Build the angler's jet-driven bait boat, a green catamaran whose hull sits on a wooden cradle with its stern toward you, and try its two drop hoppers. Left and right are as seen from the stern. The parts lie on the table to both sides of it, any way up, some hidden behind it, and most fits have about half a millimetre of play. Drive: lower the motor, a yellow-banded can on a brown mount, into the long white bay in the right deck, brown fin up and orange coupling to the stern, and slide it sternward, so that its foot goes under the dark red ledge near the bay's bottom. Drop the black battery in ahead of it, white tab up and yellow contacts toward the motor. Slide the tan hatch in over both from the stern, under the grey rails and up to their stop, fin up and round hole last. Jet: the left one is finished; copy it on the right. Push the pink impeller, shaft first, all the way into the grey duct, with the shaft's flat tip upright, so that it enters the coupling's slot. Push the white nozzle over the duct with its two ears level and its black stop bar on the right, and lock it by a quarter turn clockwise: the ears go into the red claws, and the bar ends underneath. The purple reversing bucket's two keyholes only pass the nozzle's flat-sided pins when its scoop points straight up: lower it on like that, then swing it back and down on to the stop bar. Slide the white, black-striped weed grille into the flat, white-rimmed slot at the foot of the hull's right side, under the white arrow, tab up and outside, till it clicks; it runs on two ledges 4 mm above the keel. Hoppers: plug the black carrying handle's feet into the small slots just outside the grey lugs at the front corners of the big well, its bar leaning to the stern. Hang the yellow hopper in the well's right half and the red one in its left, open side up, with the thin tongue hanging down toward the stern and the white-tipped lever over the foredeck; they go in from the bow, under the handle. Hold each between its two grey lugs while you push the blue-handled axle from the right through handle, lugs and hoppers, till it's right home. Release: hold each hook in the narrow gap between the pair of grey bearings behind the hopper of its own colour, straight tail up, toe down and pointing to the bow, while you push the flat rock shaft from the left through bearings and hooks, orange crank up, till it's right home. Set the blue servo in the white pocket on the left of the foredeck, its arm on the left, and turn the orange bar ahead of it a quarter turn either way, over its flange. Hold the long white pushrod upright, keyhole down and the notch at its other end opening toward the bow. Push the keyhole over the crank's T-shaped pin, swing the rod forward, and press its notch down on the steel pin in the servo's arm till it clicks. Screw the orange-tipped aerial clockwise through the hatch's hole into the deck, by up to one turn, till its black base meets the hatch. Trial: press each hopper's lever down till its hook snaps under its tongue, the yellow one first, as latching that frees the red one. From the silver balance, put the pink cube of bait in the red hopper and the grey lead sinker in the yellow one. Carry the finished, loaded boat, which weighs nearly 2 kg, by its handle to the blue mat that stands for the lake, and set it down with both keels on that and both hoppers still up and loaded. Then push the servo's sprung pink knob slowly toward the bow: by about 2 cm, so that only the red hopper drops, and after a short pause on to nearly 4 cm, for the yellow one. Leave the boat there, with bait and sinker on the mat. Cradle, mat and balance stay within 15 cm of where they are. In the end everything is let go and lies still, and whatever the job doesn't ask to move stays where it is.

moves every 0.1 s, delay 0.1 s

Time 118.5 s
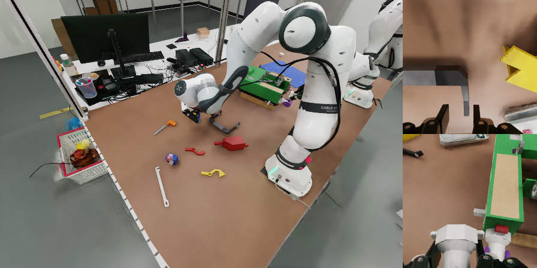C547 R644645464439574528541500591045e764538511 L525671447546576546429500571032e572534387

R544487532503503503490
R548488534503503504490
R539488528502503503490
R541491528502503504490
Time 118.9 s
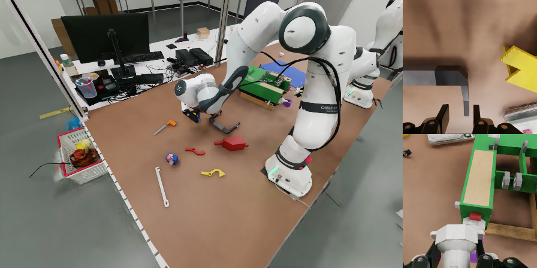C547 R654643470439573530544499590045e772532514 L525671447546576546429500571032e572534387

R542494528502503504490
R547498530503503504490
R538497524503502504490
R538501524502502504490
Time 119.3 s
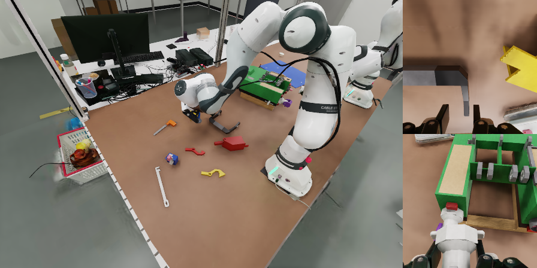C547 R665644476439573533546499589045e778528517 L525671447546576546429500571032e572534387

R538506524502503504490
R541511526502503505490
R533507520502502504490
R530512518502502504490
